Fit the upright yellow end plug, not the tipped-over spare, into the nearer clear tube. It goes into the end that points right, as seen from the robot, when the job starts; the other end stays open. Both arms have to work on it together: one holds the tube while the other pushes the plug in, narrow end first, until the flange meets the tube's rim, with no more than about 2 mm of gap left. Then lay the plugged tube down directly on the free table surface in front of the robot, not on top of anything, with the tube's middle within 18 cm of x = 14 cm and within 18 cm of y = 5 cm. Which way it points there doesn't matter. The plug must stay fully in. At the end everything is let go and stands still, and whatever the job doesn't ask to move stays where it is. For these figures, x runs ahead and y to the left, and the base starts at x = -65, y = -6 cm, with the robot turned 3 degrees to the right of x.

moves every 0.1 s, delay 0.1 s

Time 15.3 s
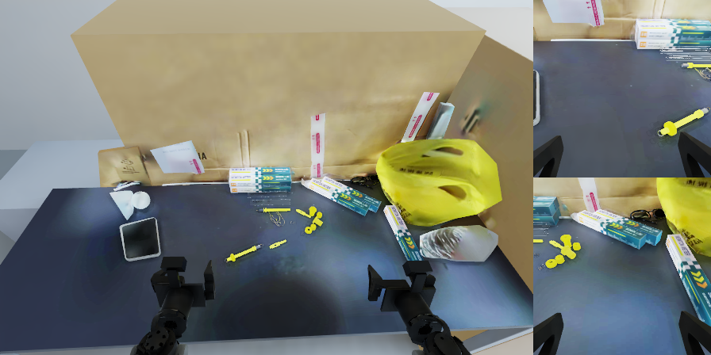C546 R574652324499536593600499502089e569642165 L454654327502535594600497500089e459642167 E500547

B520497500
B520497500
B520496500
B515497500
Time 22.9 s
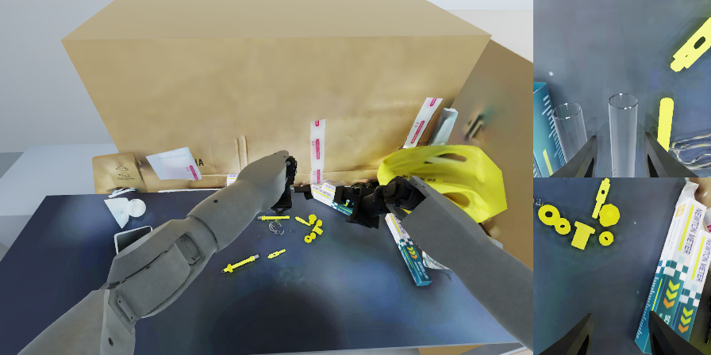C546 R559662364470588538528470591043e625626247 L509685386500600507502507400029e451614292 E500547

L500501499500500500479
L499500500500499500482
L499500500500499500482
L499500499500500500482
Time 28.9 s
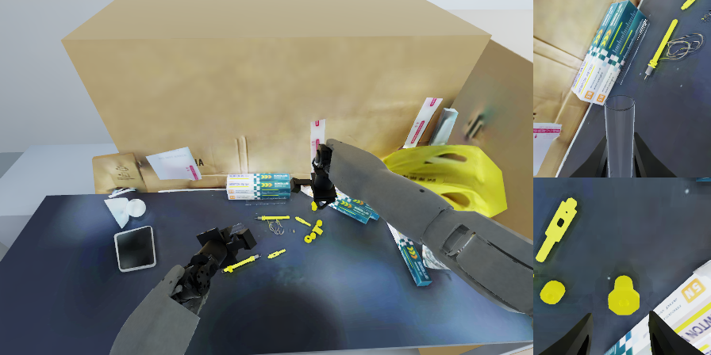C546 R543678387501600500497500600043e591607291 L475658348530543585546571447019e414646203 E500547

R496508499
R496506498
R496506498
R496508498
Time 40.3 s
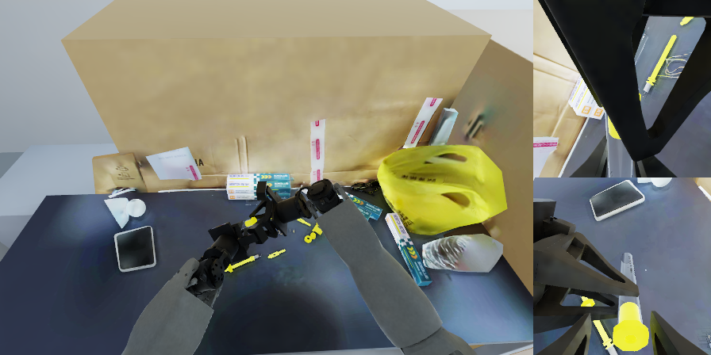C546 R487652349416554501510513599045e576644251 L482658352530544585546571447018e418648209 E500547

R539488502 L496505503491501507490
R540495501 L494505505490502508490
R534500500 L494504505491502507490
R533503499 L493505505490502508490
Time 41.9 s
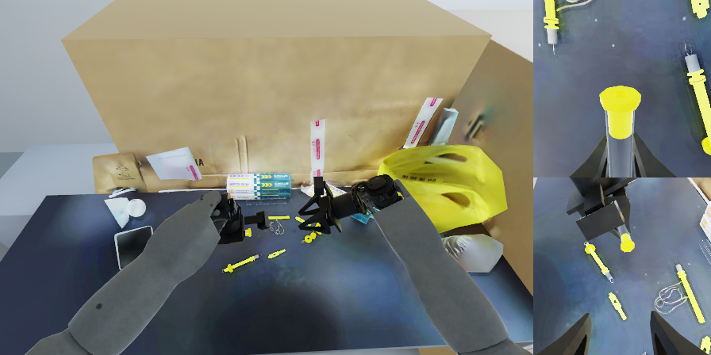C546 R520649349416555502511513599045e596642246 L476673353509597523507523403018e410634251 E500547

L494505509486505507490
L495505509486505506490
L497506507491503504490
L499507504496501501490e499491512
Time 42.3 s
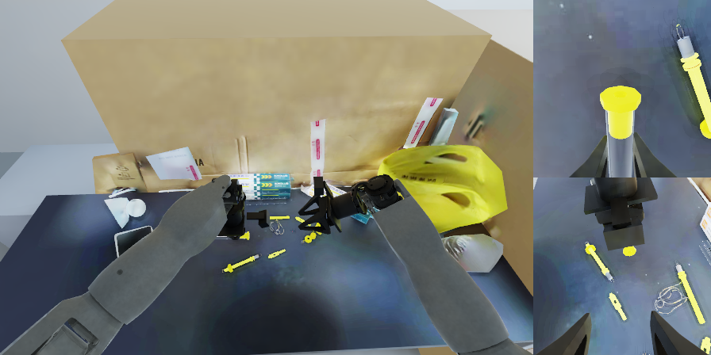C546 R520649349416554502511512599045e596642246 L474676355501600503499503400018e413629263 E500547

L500508500e494492506
Re505498501 L496509499498500501490
Re505498501 L491505503
R502500501 L494506502
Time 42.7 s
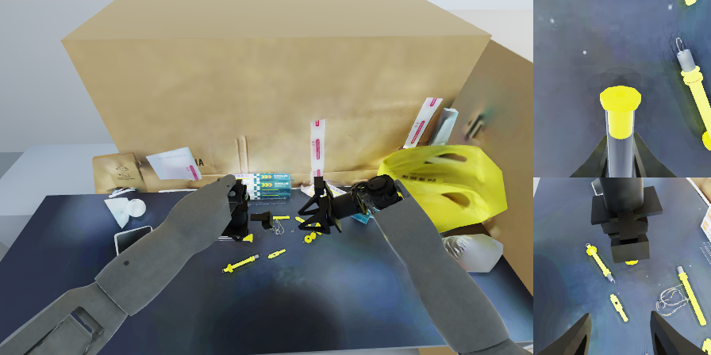C546 R520649349416554502511513599045e596642246 L476680354501600499497499400018e414627266 E500547

R501499502 L497506501
L498506500e493493504
L497504500e492493504
L495500500
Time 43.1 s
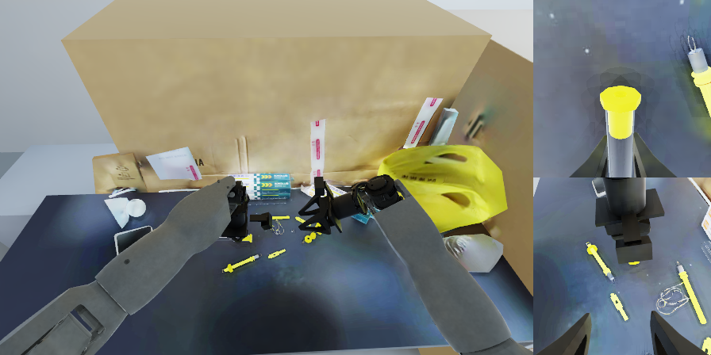C546 R520649349416554502510513599045e597641246 L477682354502600499497499400018e413627266 E500547

L492497505
L494499502
L496501500
L497501500
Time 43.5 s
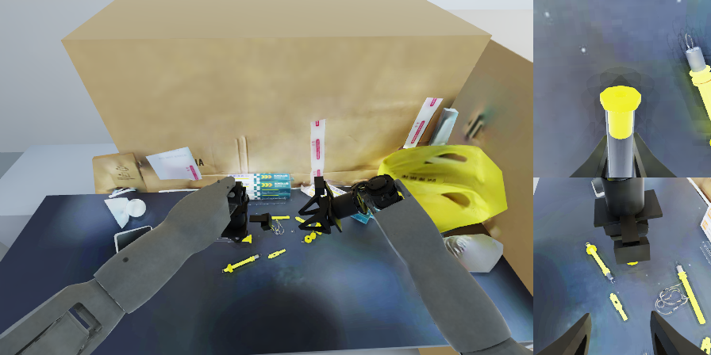C546 R520648349416554502511513599045e597641247 L476682354501600499497499400018e412626267 E500547

L498500500
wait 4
L501502500
L501504500
L502505500
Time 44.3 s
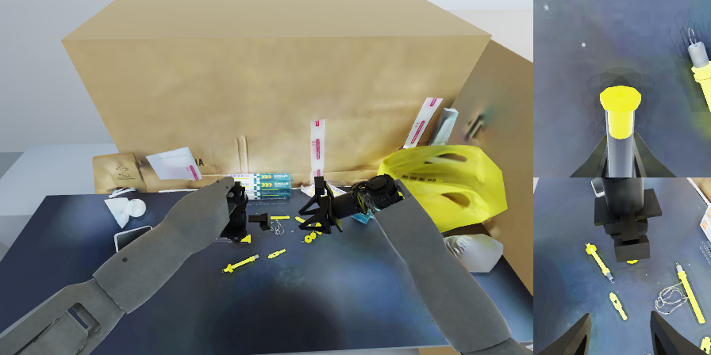C546 R520648349416554502511513599045e597641247 L475682355501600499498499400018e412626267 E500547

L503505500
L503505500e498496503
L504505500e497495504
L502503499500501500518
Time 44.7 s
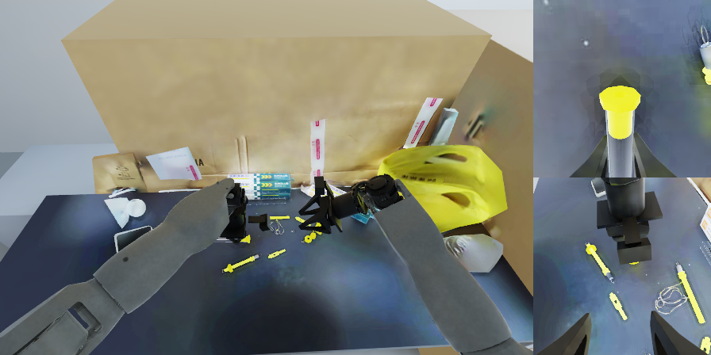C546 R520648349416554502511513599045e597641247 L476684355501600500498500400018e412625267 E500547

L499499502501500500518
L499500500500500500516
hold
hold
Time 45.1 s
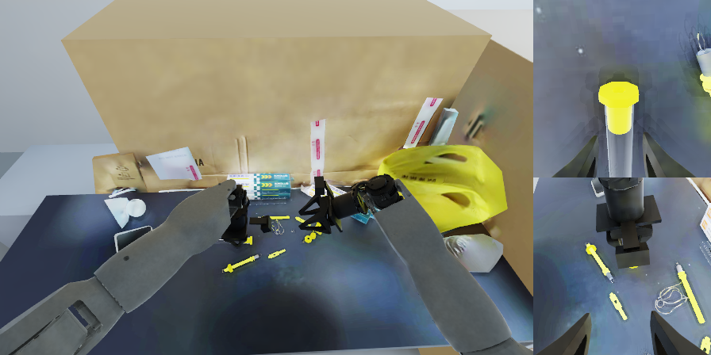C546 R520648349416554502511513599045e597641247 L476684355500600500497500400034e411625268 E500547

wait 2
L501495500
L500491500
L499483500
L499476501
L499475502
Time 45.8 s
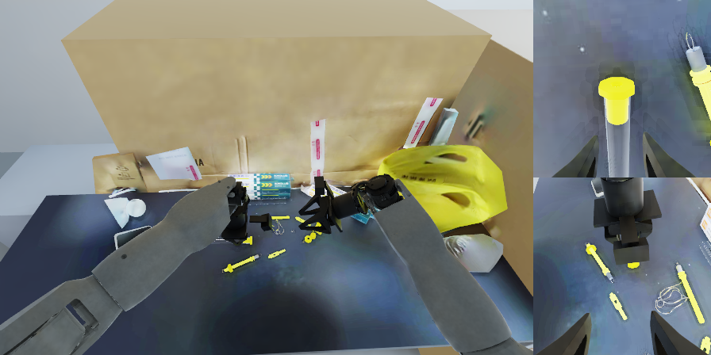C546 R520648349416554502511513599045e597641247 L476681354501600499497499400034e410623268 E500547

L499478502e489484509
L499484501e489485508
L496488502
L496492504
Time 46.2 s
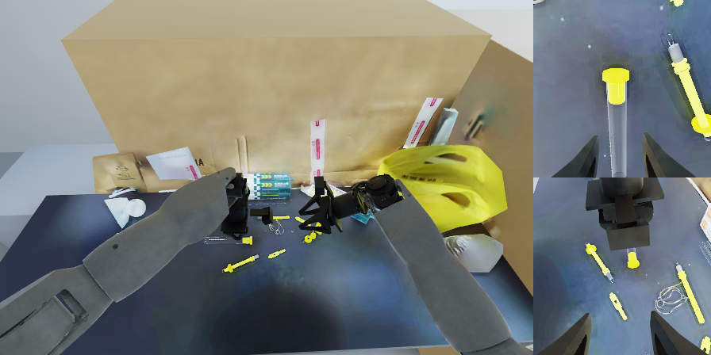C546 R520648349416554502511513599045e597641247 L476673355501600499497499400034e407619271 E500547

L498498500
hold
hold
hold
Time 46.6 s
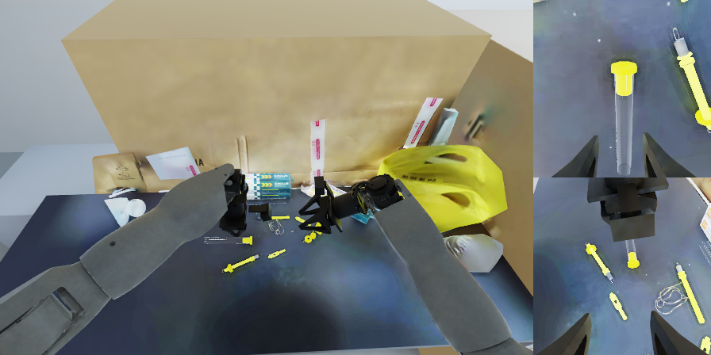C546 R520648349416554502511513599045e597641247 L476671356501600500497500400034e407618272 E500547

hold
hold
hold
hold
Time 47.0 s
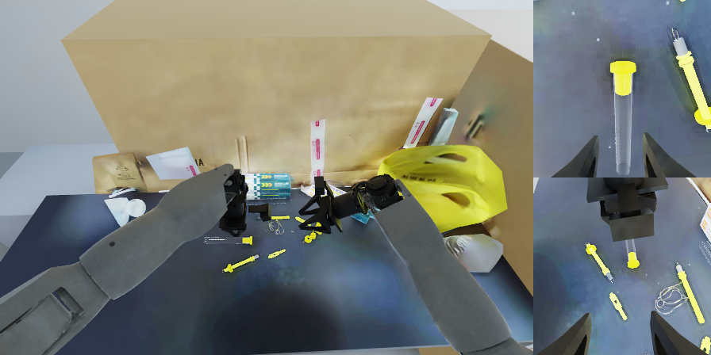C546 R520648349416554502511513599045e597641247 L476671355501600500498500400034e406618272 E500547

hold
hold
hold
hold
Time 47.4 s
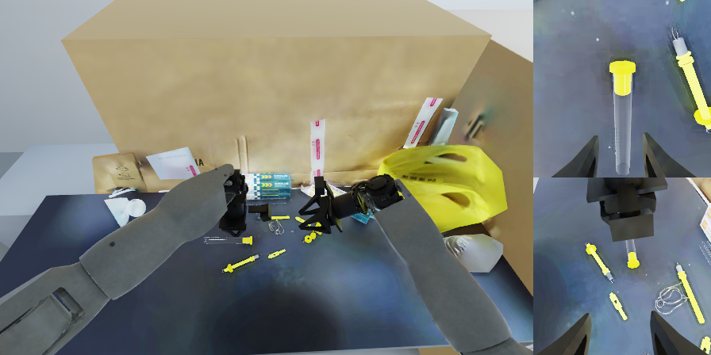C546 R520648349416554502511513599045e597641247 L476671355501600500498500400034e406618272 E500547

hold
hold
hold
hold
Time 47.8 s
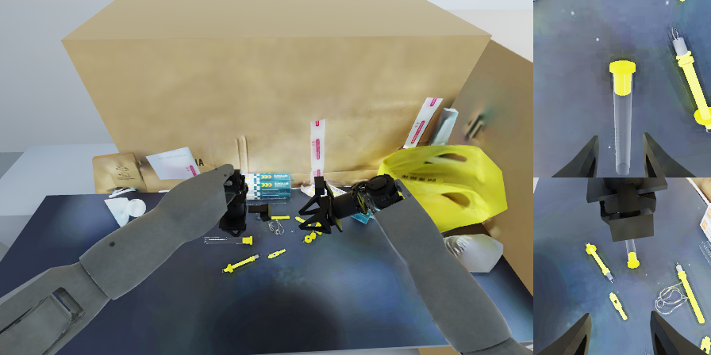C546 R520648349416554502511513599045e597641247 L476671355501600500498500400034e406618272 E500547

done
